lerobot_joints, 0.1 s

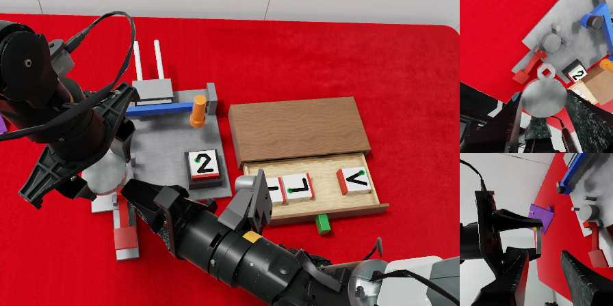R joints 61 95 -23 14 -51 75, 230 12 157, 65 71 -29, -9 -30 -95, 44. L joints -35 97 -74 -18 62 -76, 271 58 154, -4 -22 -98, 75 -65 12, 55. Camera 4 4 690, 46 -17 -87, -11 -99 13
{"right_j1.pos": 61.5, "right_j2.pos": 94.7, "right_j3.pos": -22.8, "right_j4.pos": 14.5, "right_j5.pos": -50.7, "right_j6.pos": 74.8, "right_grip.pos": 44, "left_j1.pos": -34.6, "left_j2.pos": 97.1, "left_j3.pos": -73.6, "left_j4.pos": -17.8, "left_j5.pos": 62.3, "left_j6.pos": -75.7, "left_grip.pos": 56}

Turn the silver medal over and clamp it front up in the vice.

{"right_j1.pos": 61.5, "right_j2.pos": 94.4, "right_j3.pos": -23.4, "right_j4.pos": 14.9, "right_j5.pos": -51.8, "right_j6.pos": 74.7, "right_grip.pos": 46, "left_j1.pos": -34.3, "left_j2.pos": 96.7, "left_j3.pos": -73.5, "left_j4.pos": -18.3, "left_j5.pos": 62.1, "left_j6.pos": -75.7, "left_grip.pos": 42}
